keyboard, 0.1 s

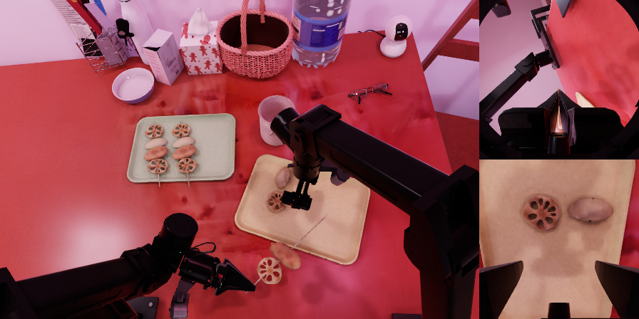R 83 697 311, -1 100 -1, 34 2 94, 83. L -40 680 89, 90 31 -31, -18 91 38, 1. Camera 778, -8 87 49, 100 9 0

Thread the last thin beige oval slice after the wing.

R> r1 s1 L> x1
